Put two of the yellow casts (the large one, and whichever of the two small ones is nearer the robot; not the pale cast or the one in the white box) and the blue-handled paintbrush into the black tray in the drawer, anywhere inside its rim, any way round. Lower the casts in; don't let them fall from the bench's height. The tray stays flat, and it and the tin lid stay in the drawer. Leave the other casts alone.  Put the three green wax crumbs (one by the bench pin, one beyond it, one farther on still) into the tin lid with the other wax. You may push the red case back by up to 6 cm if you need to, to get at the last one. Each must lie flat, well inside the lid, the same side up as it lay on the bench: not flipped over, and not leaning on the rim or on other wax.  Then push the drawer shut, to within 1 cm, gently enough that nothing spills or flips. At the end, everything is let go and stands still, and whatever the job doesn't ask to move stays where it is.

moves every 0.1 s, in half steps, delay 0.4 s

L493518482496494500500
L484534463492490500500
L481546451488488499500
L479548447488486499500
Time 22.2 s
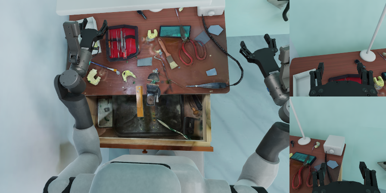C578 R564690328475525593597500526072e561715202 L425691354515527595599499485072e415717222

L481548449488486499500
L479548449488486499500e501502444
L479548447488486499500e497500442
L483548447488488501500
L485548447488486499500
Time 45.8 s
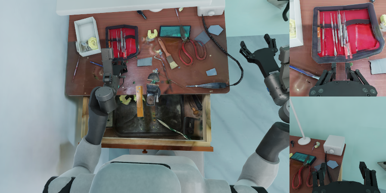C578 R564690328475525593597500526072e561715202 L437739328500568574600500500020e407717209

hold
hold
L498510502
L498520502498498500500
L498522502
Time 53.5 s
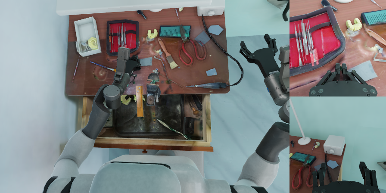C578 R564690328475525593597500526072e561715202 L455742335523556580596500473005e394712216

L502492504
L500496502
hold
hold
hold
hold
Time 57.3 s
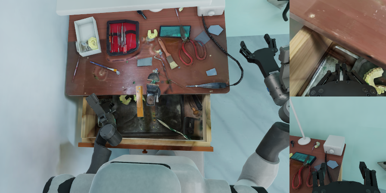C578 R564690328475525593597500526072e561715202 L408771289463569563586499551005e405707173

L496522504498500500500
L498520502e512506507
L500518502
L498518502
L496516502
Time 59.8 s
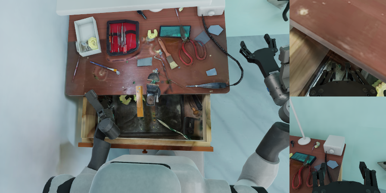C578 R564690328475525593597500526072e561715202 L405776291463570560585500553020e407709177

L543408484524518509500
L540410494525520511500e473464473
L544414500524522509500e475468481
L543442522514516505500
L544468542504510502500
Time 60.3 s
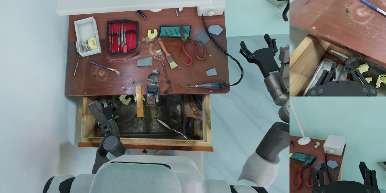C578 R564690328475525593597500526072e561715202 L416752284464555575590500543020e403700165

L541474552502508500500
L539482558
L539490562498504498500
L539492562494504498500
L539490564496502498500
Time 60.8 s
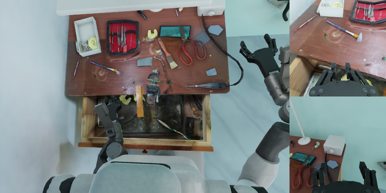C578 R564690328475525593597500526072e561715202 L426737289473543586595501530020e401699165

L539490566496502496500
L539492564496502496500
L530496568496502498500
L526504568494504498500
L519504565494502498500
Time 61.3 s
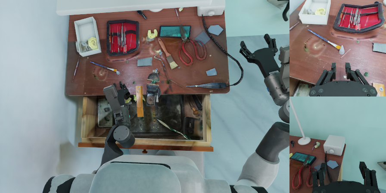C578 R564690328475525593597500526072e561715202 L438736305477547585597500526020e412712180

L510500543
L502504534498500500500e488508545
L498514532496502500500e477506547
L494506534498502502500
L495506528
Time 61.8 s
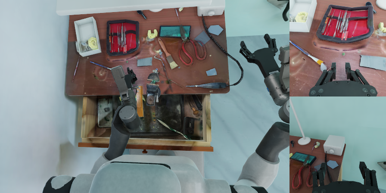C578 R564690328475525593597500526072e561715202 L444736320480551583597500524020e420718195

L495506522498500500500
L497506518
L497504516498500498500e485500525
L499506516e481500527
L495502518498500502500
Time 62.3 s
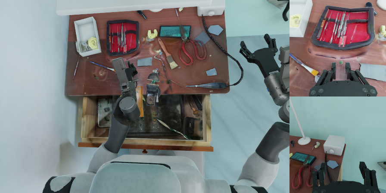C578 R564690328475525593597500526072e561715202 L444739326480554582597500523020e419719203

L499504514
L498500508
hold
hold
hold
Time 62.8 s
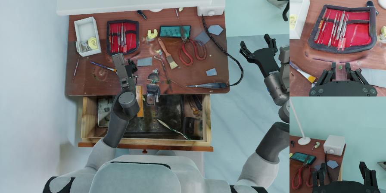C578 R564690328475525593597500526072e561715202 L443741330481556581597500523020e417719207

L498508502
L498518504
L498518502
L498514500
L500506500500502500495e486498505
L500506498500502500495e486498505
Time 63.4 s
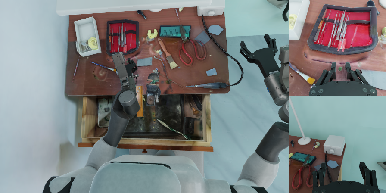C578 R564690328475525593597500526072e561715202 L443742330481556581597500523020e417719208

L500504498500500502495
L500504498498500502495
L500504498498500500495
L500504498498500500495
L500504498500500500495
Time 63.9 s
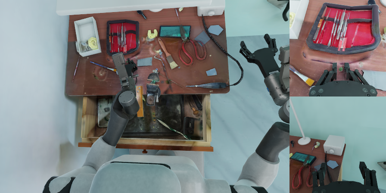C578 R564690328475525593597500526072e561715202 L443744331482555581597499523016e415719209

L500504498500500500495
L500502498500500500495
L500502498500500500495
L500502498500500500495
L500488498498500500508
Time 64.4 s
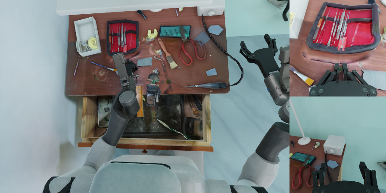C578 R564690328475525593597500526072e561715202 L443744331481556581597499523008e415719209

L500472498
L500474502
L500482506
L500492504
L500492504
L500492504
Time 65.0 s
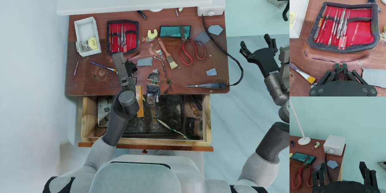C578 R564690328475525593597500526072e561715202 L443742330481557580597500522008e416719209

L500492504
L500492504
L500496502
hold
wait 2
L503490476504502502500
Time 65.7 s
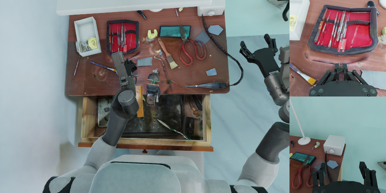C578 R564690328475525593597500526072e561715202 L443741330481556580597500523008e415719208

L505480450508504502500
L502484432508504502500
L494486426506502502500
L494488426506500502500
L482494429506496502500
L472504430504494502500
L466506432504494502500
